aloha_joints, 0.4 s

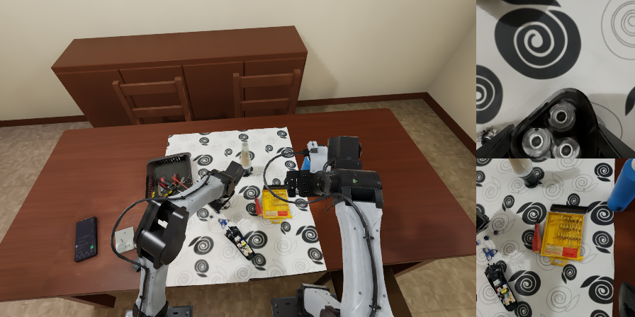R joints -10 71 89 -75 -17 -6, 280 -229 312, 57 20 -80, 8 -98 -18, 97. L joints -34 120 89 -50 -21 -80, 387 39 49, 31 22 -92, 72 -69 8, 54. Camera -66 -39 876, 62 -2 -78, -7 -100 -3
[-0.596, 2.097, 1.553, -0.877, -0.367, -1.400, 0.55, -0.177, 1.230, 1.549, -1.306, -0.300, -0.113, 0.99]

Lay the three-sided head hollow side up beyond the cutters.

[-0.614, 2.163, 1.505, -0.808, -0.552, -1.376, 0.49, -0.191, 1.319, 1.732, -1.448, -0.097, -0.206, 1.00]
